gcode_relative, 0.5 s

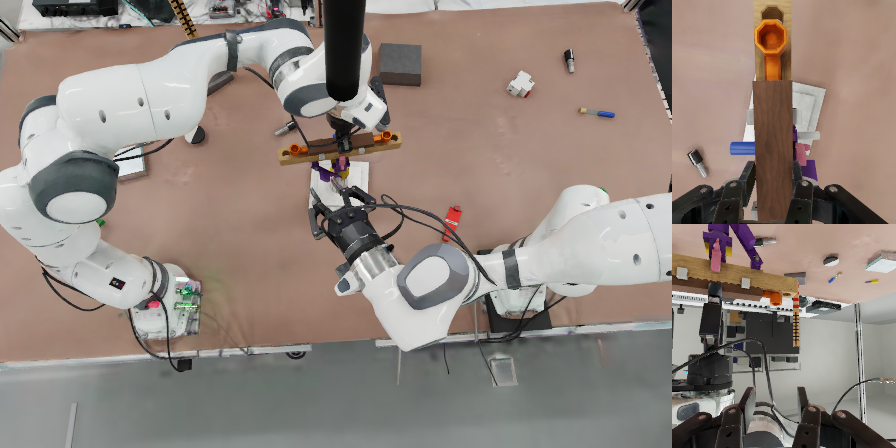R 109 21 470, 88 43 -20, -44 90 -3, 40. L 295 -24 316, 2 3 -100, -99 -12 -3, 34. Camera -177 11 1164, 29 -1 -96, -6 -100 0

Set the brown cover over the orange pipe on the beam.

T1 G91 G1 X0.0 Y0.0 Z0.0 A0.0 B0.0 C0.0 S40.3
T2 G91 G1 X-0.3 Y0.0 Z-0.1 A0.1 B0.1 C0.0 S59.6
